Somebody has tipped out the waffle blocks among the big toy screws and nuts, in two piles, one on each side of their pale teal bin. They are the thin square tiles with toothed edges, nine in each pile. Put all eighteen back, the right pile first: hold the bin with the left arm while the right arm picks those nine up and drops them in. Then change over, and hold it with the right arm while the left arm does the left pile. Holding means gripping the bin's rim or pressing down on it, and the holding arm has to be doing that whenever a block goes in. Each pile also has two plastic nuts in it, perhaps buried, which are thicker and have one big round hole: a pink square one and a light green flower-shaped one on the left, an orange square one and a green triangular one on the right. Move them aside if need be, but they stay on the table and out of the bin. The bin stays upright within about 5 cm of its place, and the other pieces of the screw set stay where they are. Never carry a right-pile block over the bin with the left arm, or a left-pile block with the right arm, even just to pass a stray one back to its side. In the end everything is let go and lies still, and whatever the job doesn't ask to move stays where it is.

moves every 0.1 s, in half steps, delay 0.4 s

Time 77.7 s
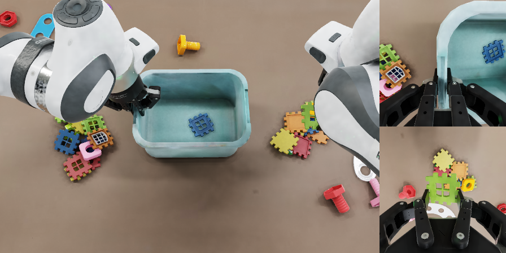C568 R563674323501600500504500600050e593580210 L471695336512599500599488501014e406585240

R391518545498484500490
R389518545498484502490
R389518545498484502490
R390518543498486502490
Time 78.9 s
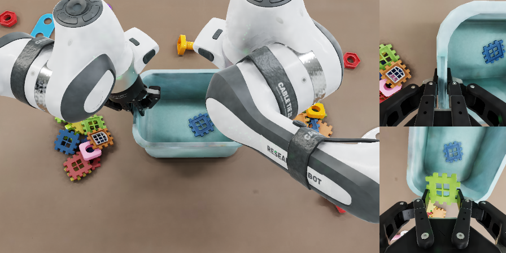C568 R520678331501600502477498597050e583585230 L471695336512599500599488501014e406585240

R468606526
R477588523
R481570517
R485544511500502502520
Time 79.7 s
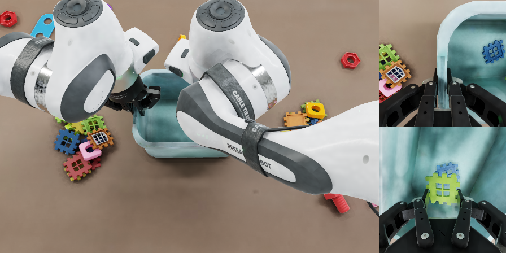C568 R510698334501600499472501596050e576592243 L471695336512599500599488501014e406585240

R530376494499486510500
R557406482497480514500
R577442475495478516500
R584478471495480516500
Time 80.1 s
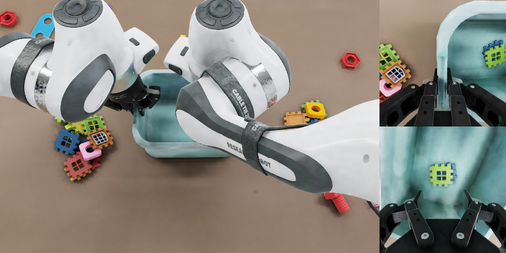C568 R509694336501600501473500596070e577591242 L471695336512599500599488501014e406585240

R588502466495480516500
R586508467497480516500
R582508471499480518500
R582504473501480518500
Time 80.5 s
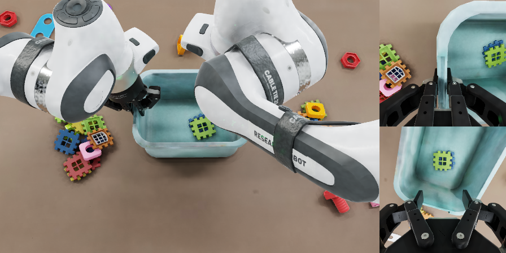C568 R518678336497600502465497594070e582586234 L471695336512599500599488501014e406585240

R585502475501480518500
R583500475503480518500
R583498477503480518500
R581498477505480518500
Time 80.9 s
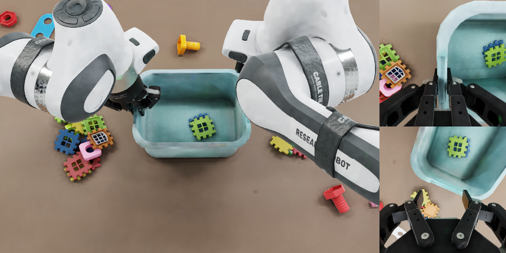C568 R532678332493600500456497590070e587583226 L471695336512599500599488501014e406585240

R575498479505482518500
R551498485505488516500
R539498488505490516500
R530498492505490514500
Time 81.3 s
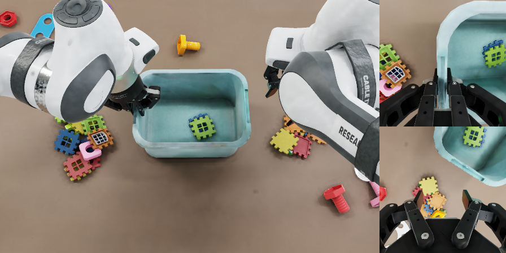C568 R547678328488599499448494585070e590581218 L471695336512599500599488501014e406585240

R528500494505490514500
R526500496503490512500
R520500499503492512500
R514498499503494512500
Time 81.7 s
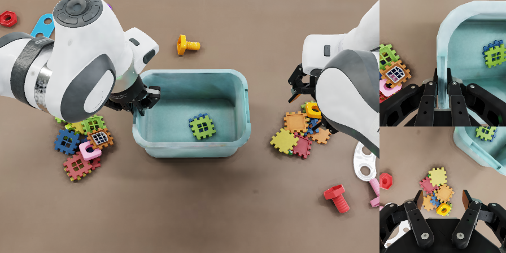C568 R557677326484599499443491581070e592580213 L471695336512599500599488501014e406585240

R510498497503494512500
R510496497503494512500
R512496497503494512500
R510496497503494510500
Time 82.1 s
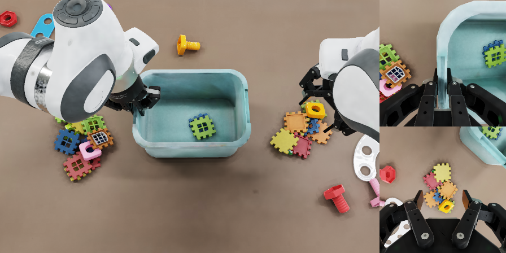C568 R562678325482598499440489579070e593580211 L471695336512599500599488501014e406585240

R504496498501496510500
R498496498501498510500
R494498498501498510500
R492498499501498508500
